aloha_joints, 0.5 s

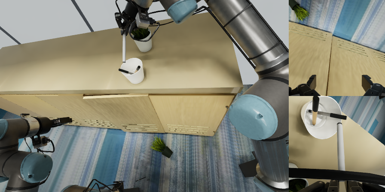R joints 116 -59 25 -96 -67 31, 601 74 1067, 37 61 -70, -18 79 59, 14. L joints 72 -126 113 -103 -83 -15, 375 531 846, 46 -1 -89, 1 100 -1, 88. Camera 5 2 1394, 57 12 -82, -18 -95 -26
[1.264, -2.193, 1.966, -1.800, -1.441, -0.268, 1.00, 2.018, -1.028, 0.430, -1.675, -1.174, 0.540, 0.16]

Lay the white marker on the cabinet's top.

[1.264, -2.193, 1.966, -1.800, -1.441, -0.268, 1.00, 2.004, -1.046, 0.445, -1.620, -1.188, 0.638, 0.00]
